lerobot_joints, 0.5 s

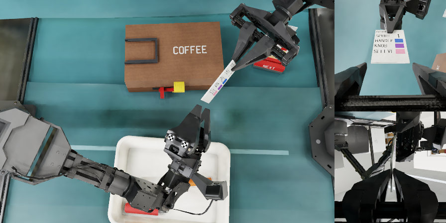R joints -53 -1 30 69 85 65, 119 -137 238, -65 68 -35, -74 -67 8, 2. L joints -19 45 -3 110 98 -54, 24 -70 196, 84 -42 34, 20 -34 -92, 68. Camera -159 -11 792, 30 3 -95, 2 -100 -2
{"right_j1.pos": -52.7, "right_j2.pos": -1.0, "right_j3.pos": 29.7, "right_j4.pos": 69.1, "right_j5.pos": 84.9, "right_j6.pos": 65.3, "right_grip.pos": 4, "left_j1.pos": -18.5, "left_j2.pos": 44.7, "left_j3.pos": -3.1, "left_j4.pos": 109.8, "left_j5.pos": 97.7, "left_j6.pos": -54.2, "left_grip.pos": 99}

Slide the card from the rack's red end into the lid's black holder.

{"right_j1.pos": -52.7, "right_j2.pos": -1.0, "right_j3.pos": 29.7, "right_j4.pos": 69.1, "right_j5.pos": 84.9, "right_j6.pos": 65.3, "right_grip.pos": 0, "left_j1.pos": -15.3, "left_j2.pos": 44.4, "left_j3.pos": -4.5, "left_j4.pos": 110.8, "left_j5.pos": 96.4, "left_j6.pos": -52.9, "left_grip.pos": 99}
